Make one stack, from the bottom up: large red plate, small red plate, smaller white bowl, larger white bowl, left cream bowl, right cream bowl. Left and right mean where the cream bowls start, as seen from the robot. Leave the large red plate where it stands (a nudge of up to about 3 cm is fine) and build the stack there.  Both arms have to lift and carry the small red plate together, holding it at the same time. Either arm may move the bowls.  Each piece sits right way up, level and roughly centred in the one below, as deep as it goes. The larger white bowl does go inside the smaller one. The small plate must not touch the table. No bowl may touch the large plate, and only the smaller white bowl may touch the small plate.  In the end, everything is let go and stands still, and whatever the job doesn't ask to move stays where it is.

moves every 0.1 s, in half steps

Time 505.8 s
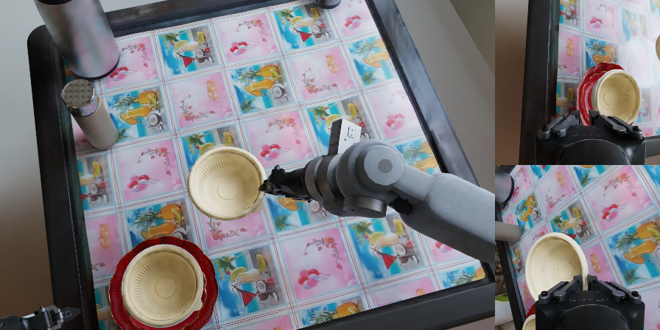C568 R507728327453585523585551486008e625680274 L428725270534589531588458524015e383590188

R456498438500484502493
R458500436500484500493
R456500438500486500493
R456498438500486502493
R456498440500484502493
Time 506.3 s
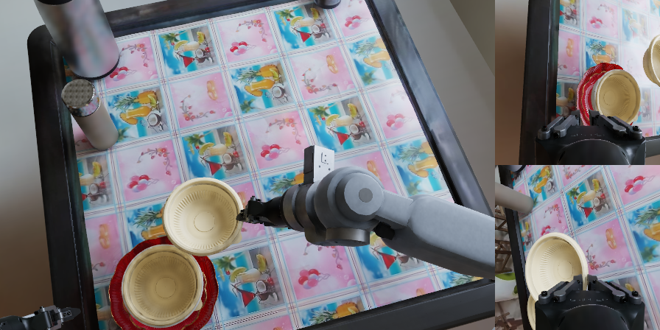C568 R496728311449585517586552498008e619685275 L428725270534589531588458524015e383590188

R458500438500484500493
R456498438500486500493
R456498438500486500493e470510521
R456498440500492500493e468510523
R457498442
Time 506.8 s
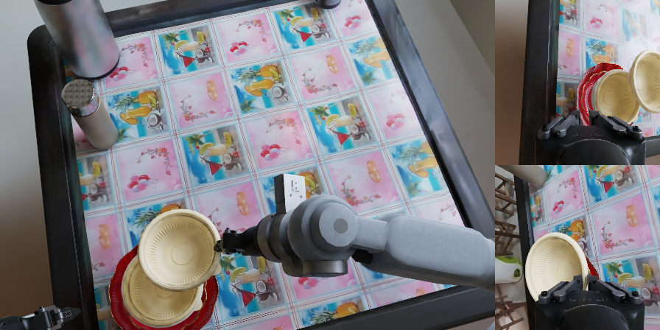C568 R486728298449585512586551506008e612688279 L428725270534589531588458524015e383590188

R454504435
R456510436
R468532448e478514500
R478546462e494504499
R495552485
